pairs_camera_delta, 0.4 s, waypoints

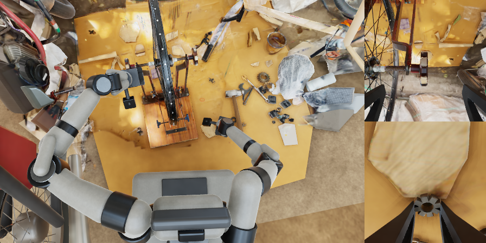R 213 54 1408, 1 33 94, 26 -91 32, 27. L -219 -173 1023, -10 -21 97, -98 18 -6, 89. Camera 1359, 1 -32 -95

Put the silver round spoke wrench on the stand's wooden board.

R: position x=+1 y=-4 z=-6 rotation rx=+0.1 ry=-0.8 rz=-2.9 grip=-11 | L: grip=+1
